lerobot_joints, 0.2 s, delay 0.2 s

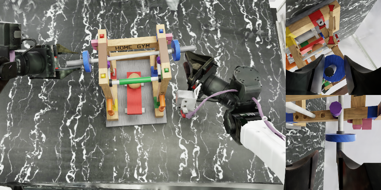R joints 10 89 35 35 -43 -89, 399 -148 169, 58 79 -22, 31 4 95, 34. L joints -4 90 66 -32 24 -101, 383 174 175, 48 -44 -76, 87 10 49, 33. Camera 61 -27 803, 34 0 -94, 4 -100 2
{"right_j1.pos": 10.2, "right_j2.pos": 88.6, "right_j3.pos": 35.2, "right_j4.pos": 35.5, "right_j5.pos": -43.0, "right_j6.pos": -89.4, "right_grip.pos": 38, "left_j1.pos": -4.2, "left_j2.pos": 89.8, "left_j3.pos": 65.8, "left_j4.pos": -31.7, "left_j5.pos": 24.0, "left_j6.pos": -100.8, "left_grip.pos": 37}

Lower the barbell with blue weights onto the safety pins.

{"right_j1.pos": 10.5, "right_j2.pos": 88.6, "right_j3.pos": 36.5, "right_j4.pos": 37.5, "right_j5.pos": -41.7, "right_j6.pos": -88.8, "right_grip.pos": 38, "left_j1.pos": -4.1, "left_j2.pos": 88.8, "left_j3.pos": 66.5, "left_j4.pos": -32.4, "left_j5.pos": 24.9, "left_j6.pos": -100.5, "left_grip.pos": 37}
